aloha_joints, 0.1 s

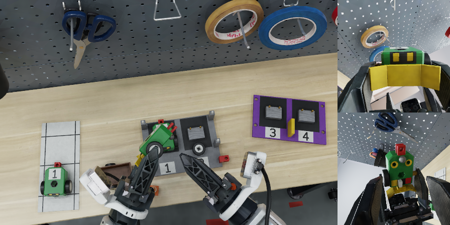R joints -13 -28 46 -9 93 -13 18, 243 13 189, 75 66 8, 21 -12 -97, 49. L joints -6 15 -15 10 -84 5 -48, 264 65 187, 80 -48 35, -41 -2 91, 58. Camera 107 55 787, 35 -3 -94, -10 -100 0
[-0.107, 0.262, -0.259, 0.173, -1.461, 0.090, -0.844, 0.71, -0.227, -0.490, 0.805, -0.159, 1.629, -0.231, 0.318, 0.60]

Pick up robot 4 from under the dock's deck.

[-0.142, 0.275, -0.270, 0.236, -1.296, -0.041, -0.914, 0.58, -0.167, -0.484, 0.758, -0.253, 1.626, -0.205, 0.197, 0.60]
